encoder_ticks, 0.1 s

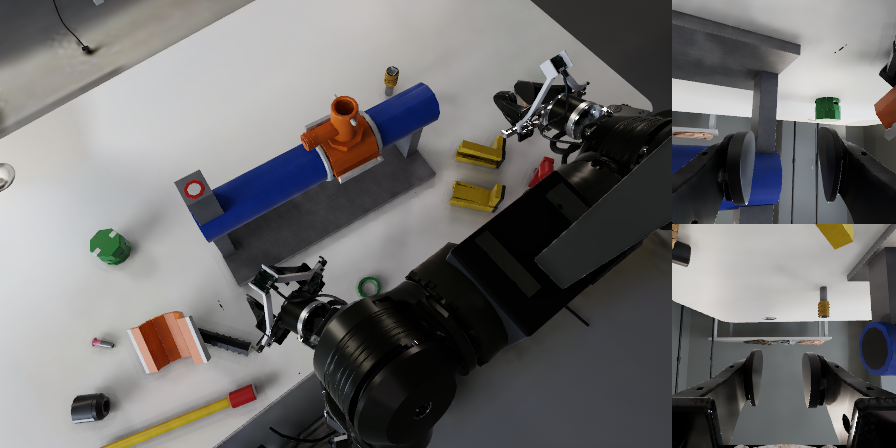R joints -46 56 10 110 59 -13 1, 244 -342 166, 91 -6 -41, 6 100 0, 38. L joints 28 -18 18 122 -6 42 34, 218 193 112, 79 25 -55, -33 94 -4, 45. Camera -6 206 852, 30 -21 -93, -58 -82 0
1521,2681,2156,3304,2714,1900,2058,38,2364,1841,2248,3442,1975,2524,2432,45

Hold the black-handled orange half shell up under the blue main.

1521,2681,2156,3304,2714,1900,2058,38,2364,1898,2129,3380,1975,2523,2493,44
